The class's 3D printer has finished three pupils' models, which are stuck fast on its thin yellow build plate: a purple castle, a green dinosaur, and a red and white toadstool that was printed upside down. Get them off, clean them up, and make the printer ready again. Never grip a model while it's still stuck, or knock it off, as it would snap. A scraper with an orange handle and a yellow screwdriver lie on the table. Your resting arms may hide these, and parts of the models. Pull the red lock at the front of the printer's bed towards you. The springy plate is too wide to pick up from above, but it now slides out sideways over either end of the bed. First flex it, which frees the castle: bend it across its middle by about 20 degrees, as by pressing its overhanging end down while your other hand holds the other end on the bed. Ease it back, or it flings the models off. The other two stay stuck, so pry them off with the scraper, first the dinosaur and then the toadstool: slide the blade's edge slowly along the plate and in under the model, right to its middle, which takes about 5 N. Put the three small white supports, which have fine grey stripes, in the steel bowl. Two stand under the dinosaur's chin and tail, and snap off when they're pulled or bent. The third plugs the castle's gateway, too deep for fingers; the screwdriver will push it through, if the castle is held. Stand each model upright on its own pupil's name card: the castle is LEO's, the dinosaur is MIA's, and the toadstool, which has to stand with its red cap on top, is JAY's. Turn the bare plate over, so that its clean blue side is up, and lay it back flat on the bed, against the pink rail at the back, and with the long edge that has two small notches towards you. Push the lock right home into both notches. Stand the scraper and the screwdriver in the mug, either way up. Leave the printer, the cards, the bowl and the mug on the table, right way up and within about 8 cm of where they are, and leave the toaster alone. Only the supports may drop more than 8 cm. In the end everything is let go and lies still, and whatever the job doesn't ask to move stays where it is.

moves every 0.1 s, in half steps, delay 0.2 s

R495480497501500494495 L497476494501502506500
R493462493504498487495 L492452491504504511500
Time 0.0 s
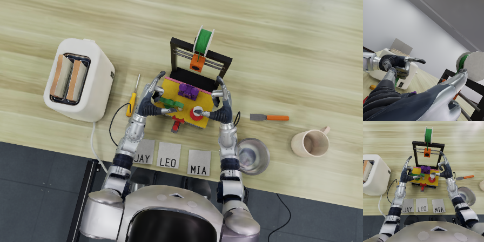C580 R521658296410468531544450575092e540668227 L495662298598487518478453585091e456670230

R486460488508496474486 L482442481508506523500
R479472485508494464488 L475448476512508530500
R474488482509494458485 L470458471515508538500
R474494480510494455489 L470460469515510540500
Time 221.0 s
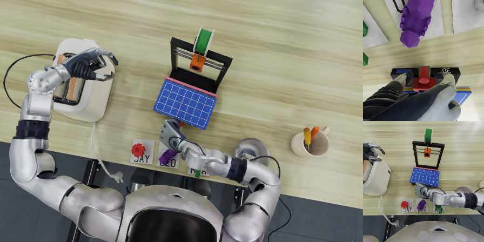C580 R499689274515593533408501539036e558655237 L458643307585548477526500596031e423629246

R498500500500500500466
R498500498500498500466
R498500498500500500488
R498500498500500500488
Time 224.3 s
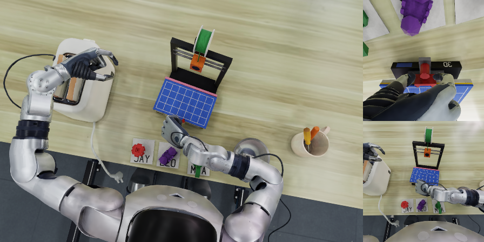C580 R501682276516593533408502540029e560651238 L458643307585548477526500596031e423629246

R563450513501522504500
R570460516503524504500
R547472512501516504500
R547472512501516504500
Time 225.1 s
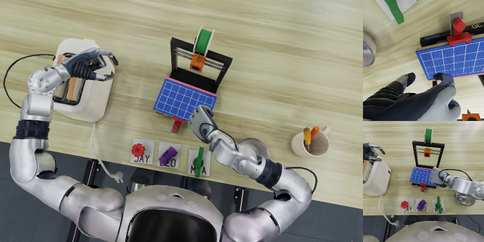C580 R524669280525593527422503562029e571641232 L458643307585548477526500596031e423629246

R537478512502512502500
R539482511502514502500
R532484510500512502500
R528486509500510502500
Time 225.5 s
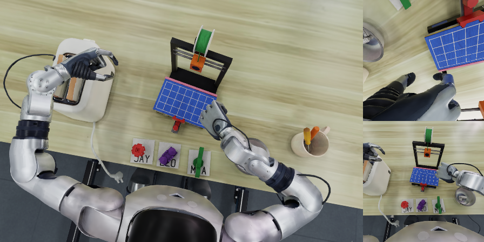C580 R530666282527593526427502568029e574637229 L458643307585548477526500596031e423629246

R524486510500508502500
R520488509502506502500
R520488509502506502500
R520488509502506500500
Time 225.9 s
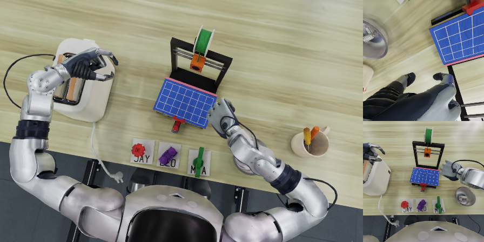C580 R534664282527593524430502571029e575635227 L458643307585548477526500596031e423629246

R519490507500508500500
R515492505
R511492506
R507492507
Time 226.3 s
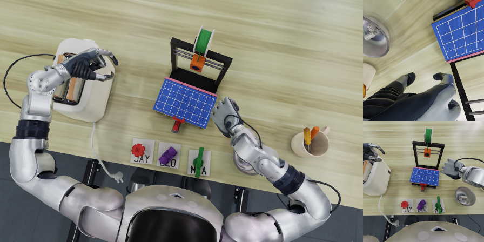C580 R536664283528593523432502573029e576634226 L458643307585548477526500596031e423629246

R505494505
R505492505
R505492505
R505492505
R505492505
R505494505
R505492505
R503494506
R503496504
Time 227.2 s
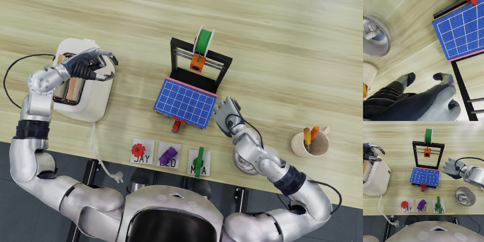C580 R537663283528593523432502574029e576634226 L458643307585548477526500596031e423629246

R503496506
R503496504
R503496504
R503496504
R503496504
R503496504
R503496504
R503496504
R503496504
R502496502
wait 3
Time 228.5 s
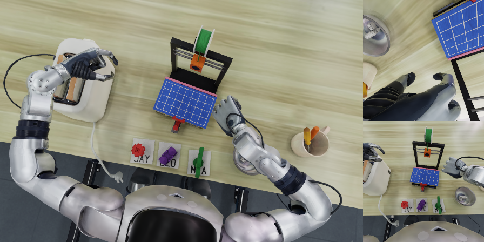C580 R537663283528593523433502574029e576634226 L458643307585548477526500596031e423629246

hold
hold
hold
hold
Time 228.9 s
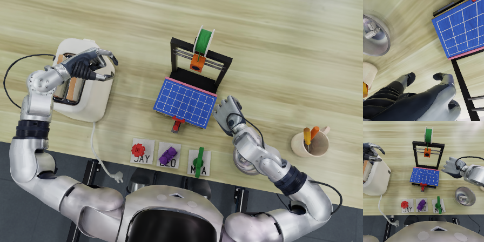C580 R537663283528593523433502574029e576634226 L458643307585548477526500596031e423629246

hold
hold
hold
hold
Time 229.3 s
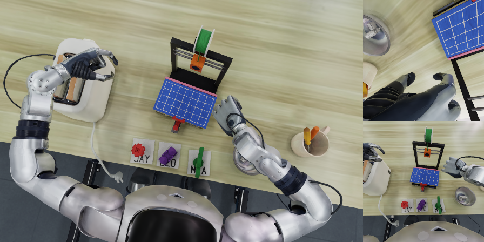C580 R537663283528593523433501574029e576634226 L458643307585548477526500596031e423629246

hold
hold
hold
hold
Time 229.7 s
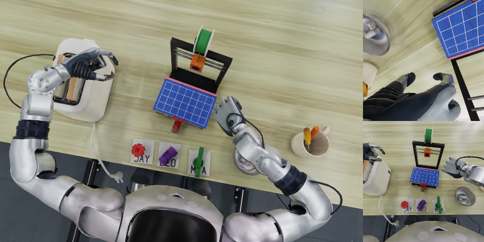C580 R537663283528593523433501574029e576634226 L458643307585548477526500596031e423629246

done
